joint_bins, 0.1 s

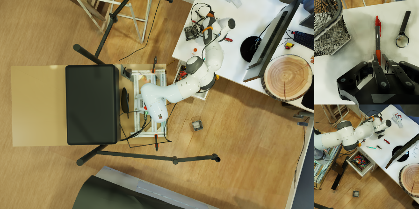R joints 23 68 35 -79 -11 133 81, 391 580 15, -36 22 -90, 53 85 -1, 17. Camera 49 -12 1982, -2 0 -100, 100 -3 -2

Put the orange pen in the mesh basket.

127 126 128 126 128 128 128 0
